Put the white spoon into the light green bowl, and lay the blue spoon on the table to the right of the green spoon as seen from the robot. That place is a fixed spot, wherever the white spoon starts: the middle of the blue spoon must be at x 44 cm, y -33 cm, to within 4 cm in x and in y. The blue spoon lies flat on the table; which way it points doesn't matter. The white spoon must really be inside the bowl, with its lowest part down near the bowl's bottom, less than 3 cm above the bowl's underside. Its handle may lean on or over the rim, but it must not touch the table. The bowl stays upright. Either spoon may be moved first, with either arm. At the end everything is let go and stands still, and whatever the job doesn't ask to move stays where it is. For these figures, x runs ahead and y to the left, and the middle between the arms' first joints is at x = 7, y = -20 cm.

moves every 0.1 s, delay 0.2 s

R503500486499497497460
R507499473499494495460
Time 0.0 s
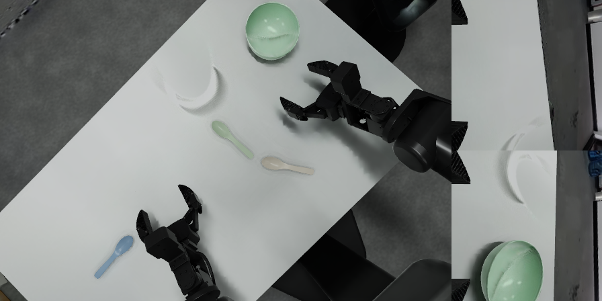C586 R542695306438562549563501578106e640616223 L459694233456559568583497556105e534619129

R512499454498490492460e532481504
R515500443497487490467e536477507
R515500433497485489483
R516501430497485488492
R516502428496484488500
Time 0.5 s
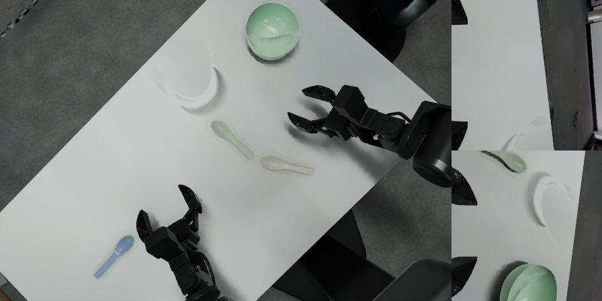C586 R547694288440570539551496586060e650610224 L459694233456559568583497556105e534619129

R515502429496484488500
R512504437496487489500
R508505445496489491500
R503507463498492494500
R499510477499494496500
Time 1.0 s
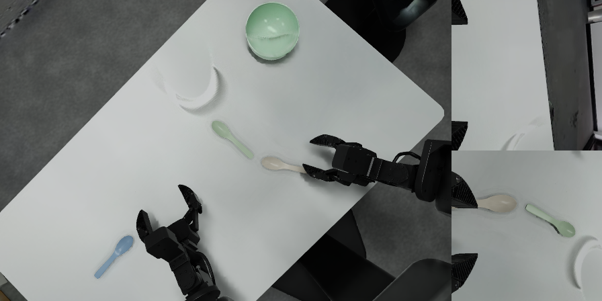C586 R555696256449584521527493596055e658602225 L459694233456559568583497556105e534619129

R498507490500497498500
R499503497
hold
hold
hold
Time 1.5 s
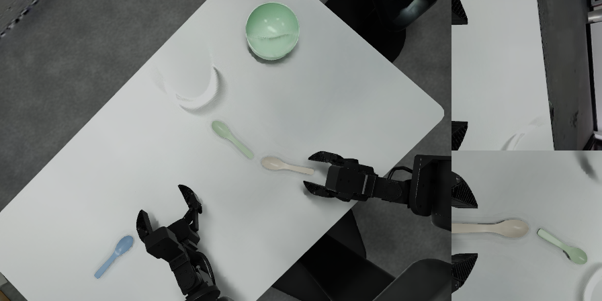C586 R555699247452586516520493598055e657603226 L459694233456559568583497556105e534619129

R496509501500500500481
R492517502500500500481
R487526503500500500485
R483531503500500500495
R485528503
R487523503
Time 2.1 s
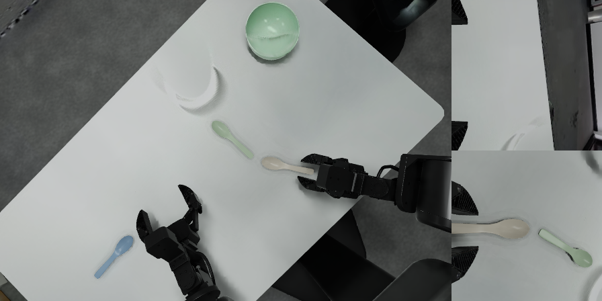C586 R552707248453587516520492598037e653607226 L459694233456559568583497556105e534619129

R491517503
R492514502
R494509501
R496505500
R498502500
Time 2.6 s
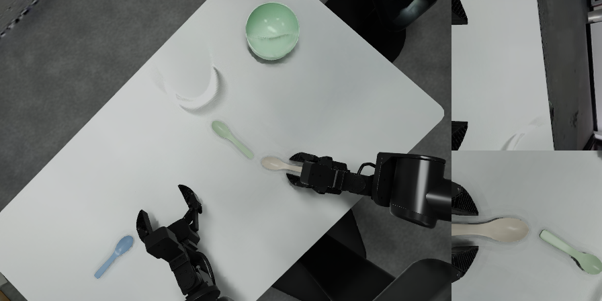C586 R547716250453587516520492598037e646613227 L459694233456559568583497556105e534619129

hold
hold
hold
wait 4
R499500499500500500464
R500500499500500500464
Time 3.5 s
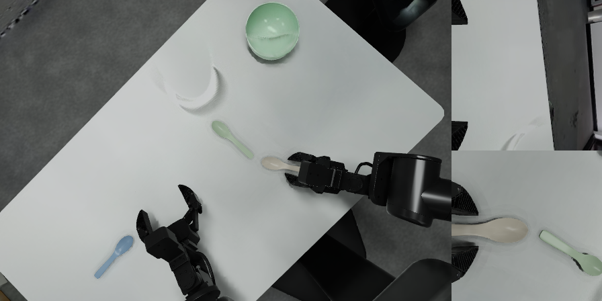C586 R547717250453587516520492598037e645614227 L459694233456559568583497556105e534619129

R500500500500500500473
R501500501500500500487
R501500500500500500487
R501500500500500500487
R500489507
R499478515
R497468532498504497490
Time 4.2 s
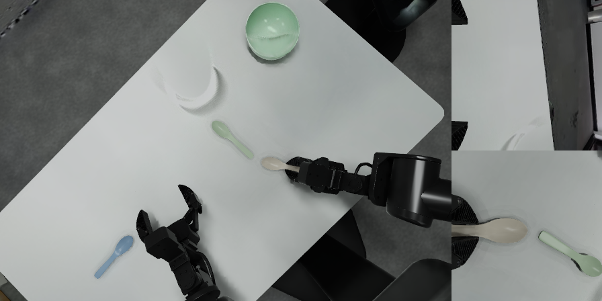C586 R547717250453587516520493598014e645614228 L459694233456559568583497556105e534619129

R497466544497507494490
R490464560498509495490
R488468564498509495490
R489473568498510494490
R488476569498510494490
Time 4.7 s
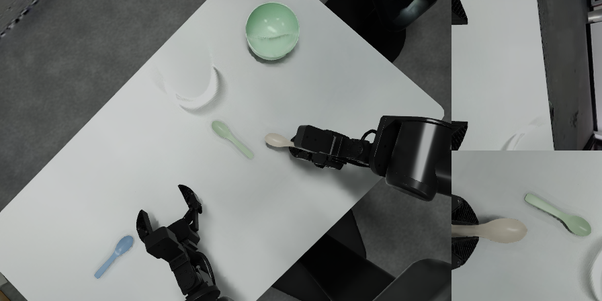C586 R547704268463592515528496596014e640617234 L459694233456559568583497556105e534619129

R489479571498509494490
R491480572498509494490
R494489546499506495490
R499490555498508492490e484477578
R498486572497510491490e471470583
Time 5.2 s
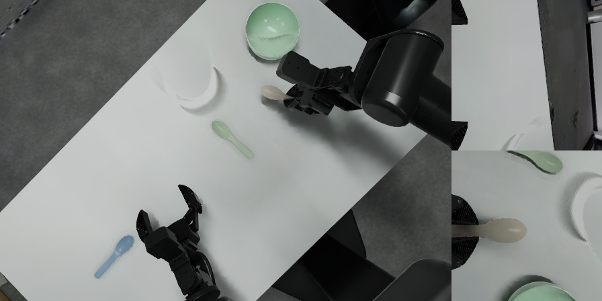C586 R542695295474595515540497592014e622622256 L459694233456559568583497556105e534619129

R496484590497512490490e459464582
R495484595498513490490e451460571
R494490575499510492490
R494498553498507494490
R496503536499505495490
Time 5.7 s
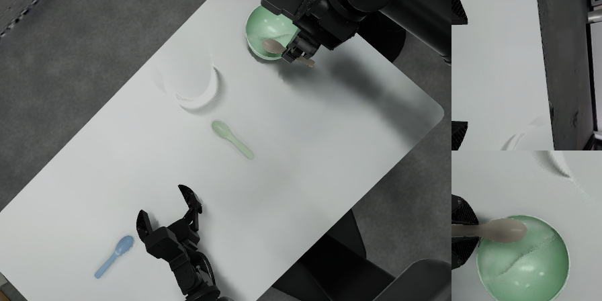C586 R541692326490599512553495585014e608609286 L459694233456559568583497556105e534619129

R496504524500503497490
R498504509e490486511
R500501504e498491507
R504500504
hold
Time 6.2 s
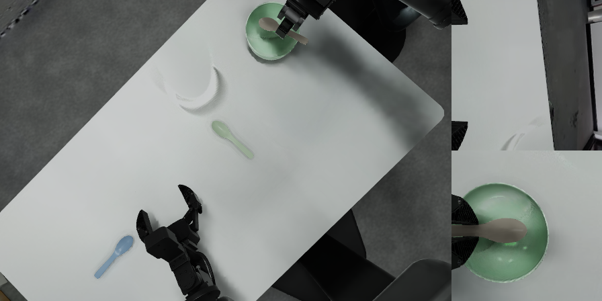C586 R538693339496599510558494581014e596600296 L459694233456559568583497556105e534619129

hold
hold
R500510500
R501520500
R502525498
R501525497
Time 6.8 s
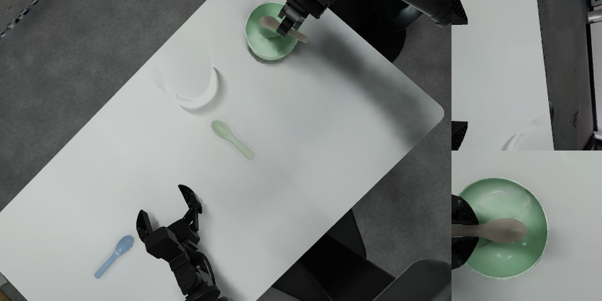C586 R539696341496599511558494581014e596599296 L459694233456559568583497556105e534619129

R500520498
R500516498e491498500
R499510499e493497502
R500507500
R500503500
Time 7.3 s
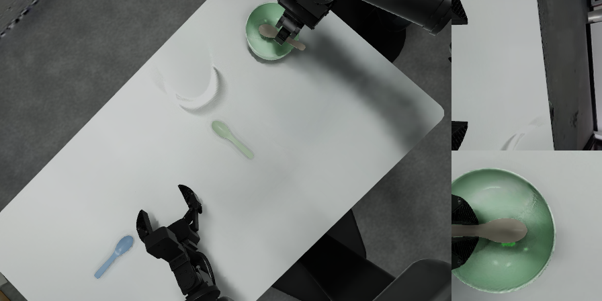C586 R539706340496599511558494581014e593600295 L459694233456559568583497556105e534619129

hold
R498500498
R498500499
R498500498
hold
hold
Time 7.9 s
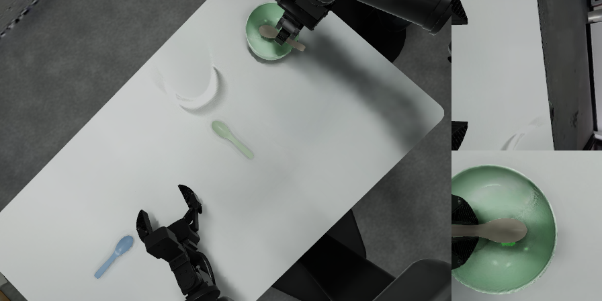C586 R540707340497599511558493581014e592599296 L459694233456559568583497556105e534619129

hold
hold
R500500500499500500519
R500500500499500500519
R501500502500500499517
R501500501500500499508
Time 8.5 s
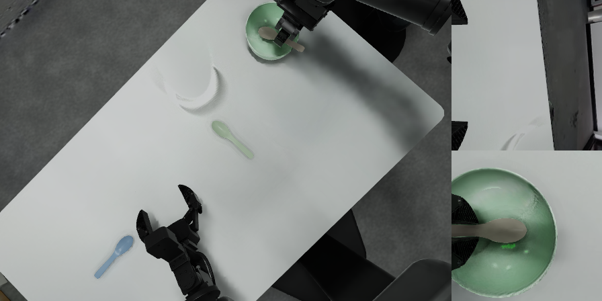C586 R539707340496599510558494581020e592599296 L459694233456559568583497556105e534619129

hold
hold
hold
hold
R500488500
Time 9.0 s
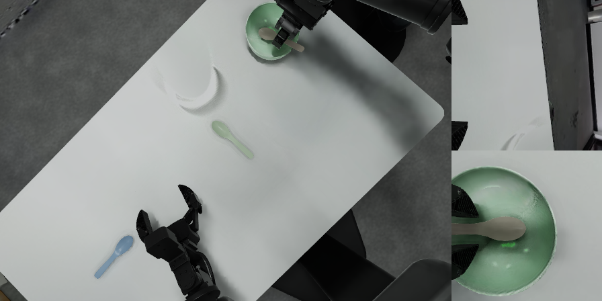C586 R539707340497599510558494581032e592599296 L459694233456559568583497556105e534619129

R500475499
R499458502
R500449502
R498453503
R498463503
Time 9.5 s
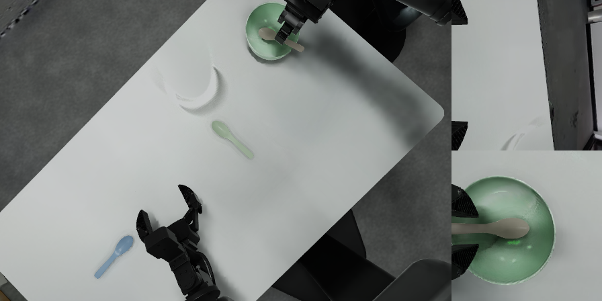C586 R540695339498600509558493581032e595597297 L459694233456559568583497556105e534619129

R499482501e508492506
R499494501e507493506
R505500503
R502500501
hold
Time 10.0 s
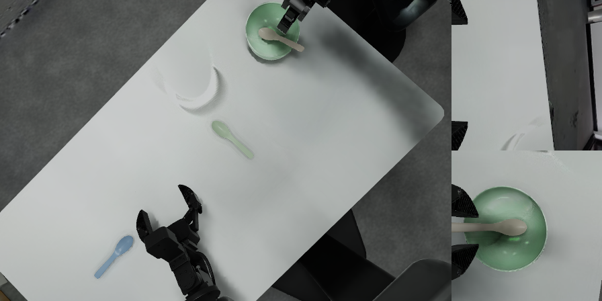C586 R539683340497599510558494581032e598595300 L459694233456559568583497556105e534619129

hold
hold
L494500491497505501460
L488499482495510502460
L477497469491515505460e456486468
L475498463488519505467e448480464
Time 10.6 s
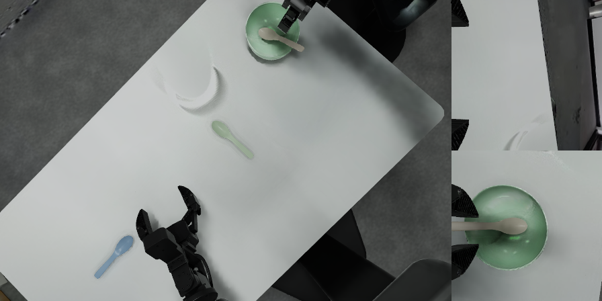C586 R539683340497599510558494581032e599594300 L458694231460561569586499552095e531617126

L470498458487522506484
L470498456487522506493
L467500453486522506500
L468500454486523506500
L467500454486523507500
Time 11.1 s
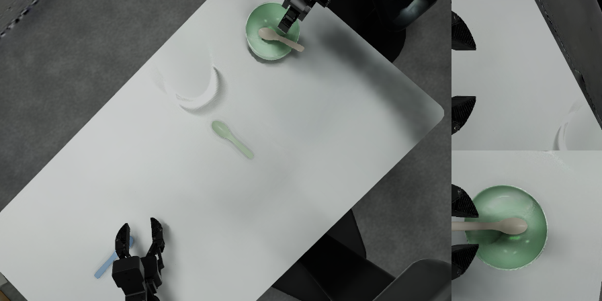C586 R539683340497599510558494581032e599595300 L446693212479572566598513517056e508607112

L468502453486523506500
L468503453486523506500
L466504453486522506500
L471505461488519505500
L474507466489517505500
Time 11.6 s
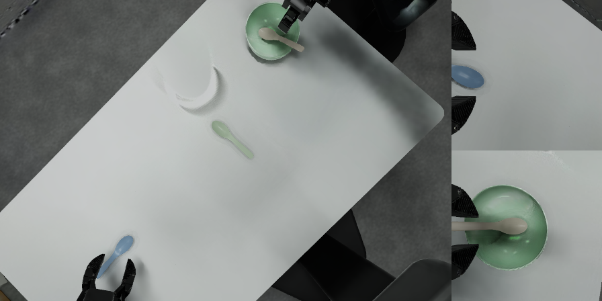C586 R539683340497599510558494581032e599595300 L431693189497585552593522471056e487592107

L483509478492512503500
L488510488495508502500
L496506496498504501500
L498502499
hold
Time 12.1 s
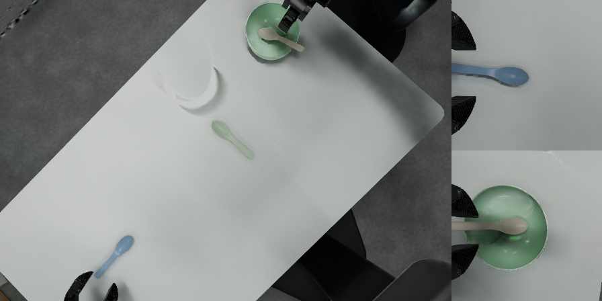C586 R539683340497599510558494581032e599595300 L422697177502592540582521447056e477588111

hold
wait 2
L498509504500500500478
L497518507500500500478
L498528512500500499483
L498533514500500500493
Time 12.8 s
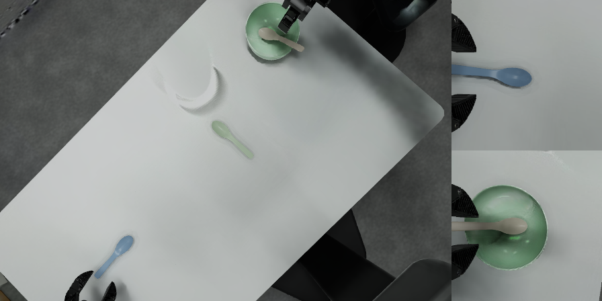C586 R539683340497599510558494581032e599595300 L421699177502592539582521447046e477590114

L499530514
L499525512
L499518509
L500514507
L500509504
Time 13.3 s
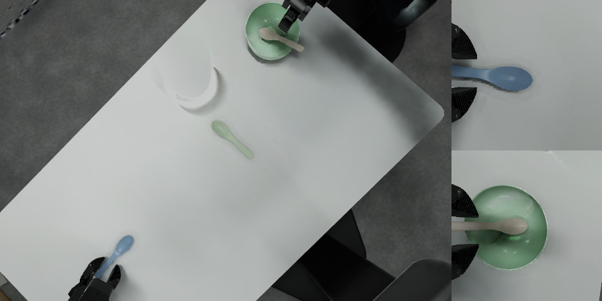C586 R539683340497599510558494581032e599595300 L421713183502592539582521446034e477601125

L501506503
L500503502
L501502501
hold
hold
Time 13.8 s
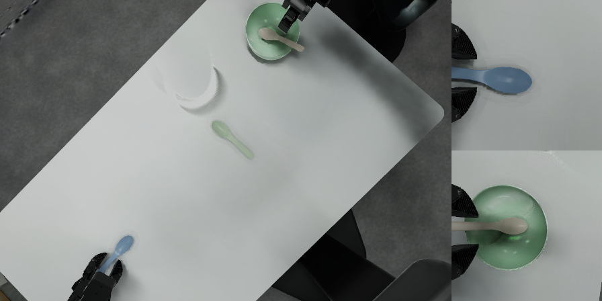C586 R539683340497599510558494581032e599595300 L420717184502592539582521447034e476604129

hold
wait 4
L500501501500500499483
L501501501500500499483
L500501501500500500470
L500501500500500500479
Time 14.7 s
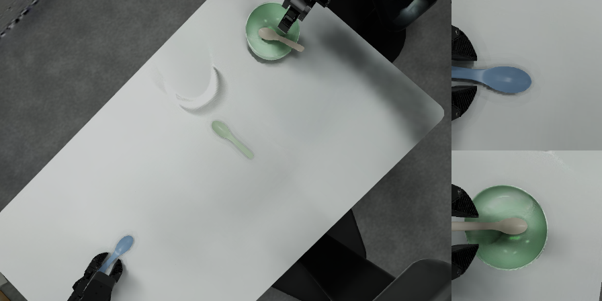C586 R539683340497599510558494581032e599595300 L421717184502592539582521447026e476604129

L500501499500500500488
L501501499500500500488
L501501499500500500488
L504487502
L507473506
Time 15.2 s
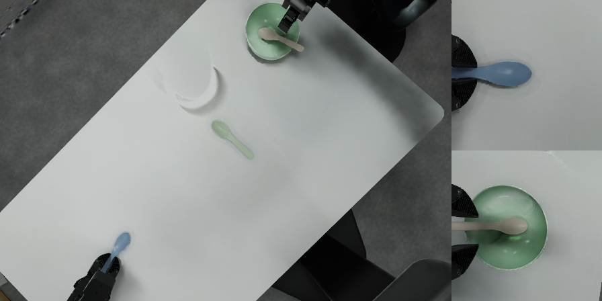C586 R539683340497599510558494581032e599595300 L420717185502592540582521447014e476603129

L508464509
L509464509
L506479505
L502492502
hold
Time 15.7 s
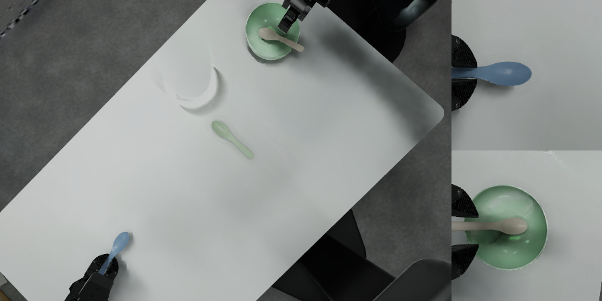C586 R539683340497599510558494581032e599595300 L424705188502592540582521447014e478597119

hold
L498498500
L499498500
hold
hold
hold
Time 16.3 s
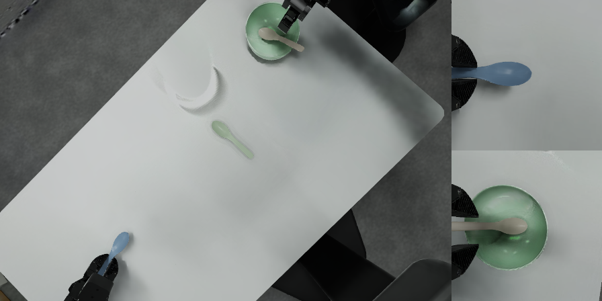C586 R539683340497599510558494581032e599595300 L424704188502592540582521447014e478596118

hold
L509494509
L518489518
L533483533501502499490
L542480540
L549479547
L553481550502502499490
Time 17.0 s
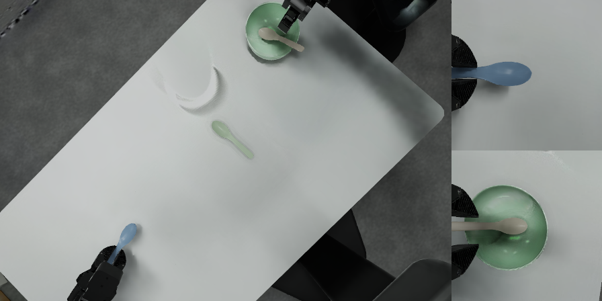C586 R539683340497599510558494581032e599595300 L432699196502592539582521447014e479596116

L555483552502503498490
L553483553502502499490
L553485554
L555487554502502499490
L555488554502503498490
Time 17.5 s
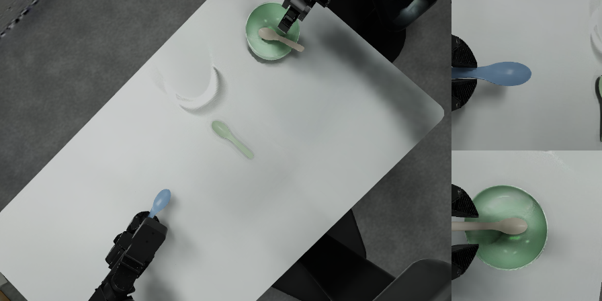C586 R539683340497599510558494581032e599595300 L456690220503592540581520446014e484604121

L554490555502502499490
L554493555503502499490
L556495555502503499490
L554499552
L555501553502502499490
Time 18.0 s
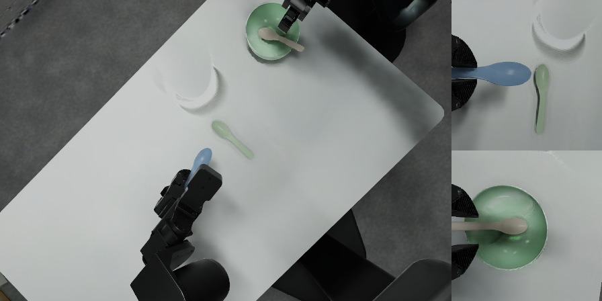C586 R539683340497599510558494581032e599595300 L481686246505591542581521444014e490617140

L554507552502502499490
L552512551
L550520549501502499490
L549526547
L539534536
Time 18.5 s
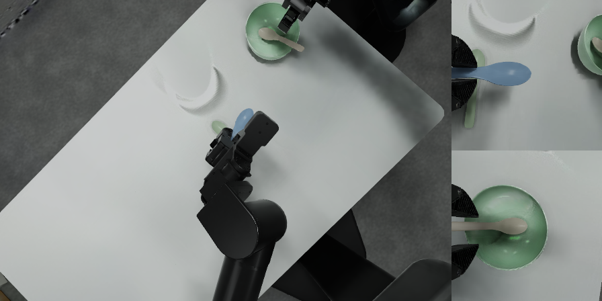C586 R539683340497599510558494581032e599595300 L507690272507590544580521443014e501624165

L533538529e518496535
L519539517499501500490e507495525
L510533512
L505527506
L503521504
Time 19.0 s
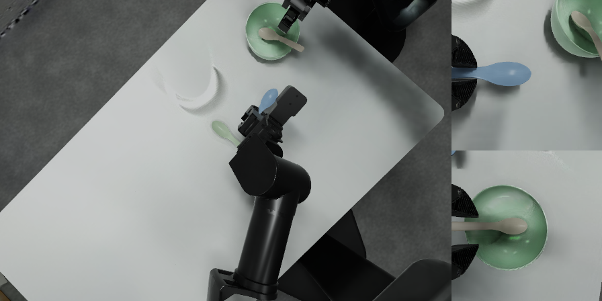C586 R539683340497599510558494581032e599595300 L523707287509589544579520442014e511624182

L500513503
L500507503
L501503502
L501500502
hold
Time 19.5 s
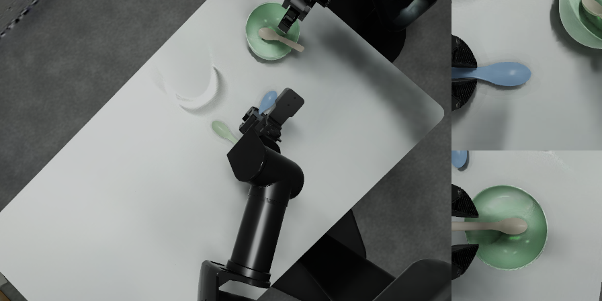C586 R539683340497599510558494581032e599595300 L524716288509590543579520442014e509622187

hold
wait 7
L500500500501500499532
L500500500501500499532
L499501499500500500528
L499501499500500500511
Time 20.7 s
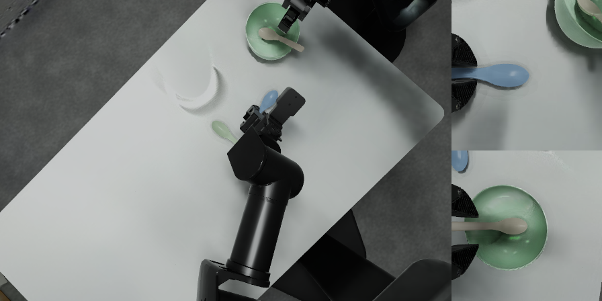C586 R539683340497599510558494581032e599595300 L524715289509589544578521442025e509622187

hold
hold
hold
hold
L499488497
